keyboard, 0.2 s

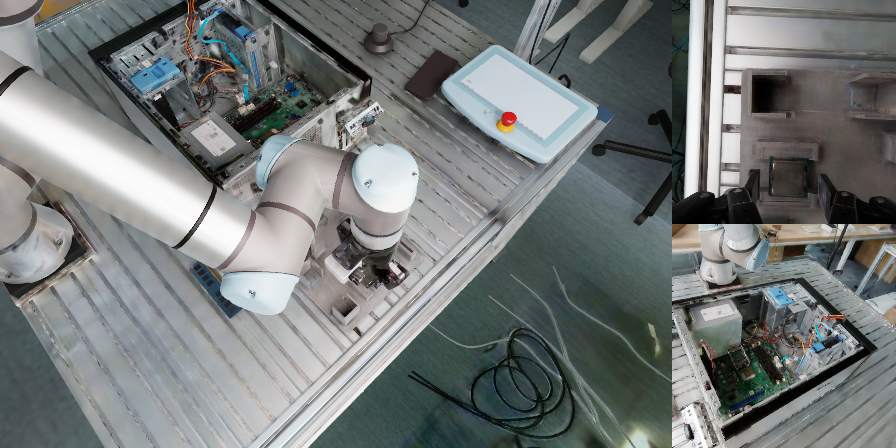R 57 720 280, 0 100 0, -69 0 72, 52. Camera 763, 0 89 46, 100 0 0

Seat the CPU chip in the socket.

> f4 x1
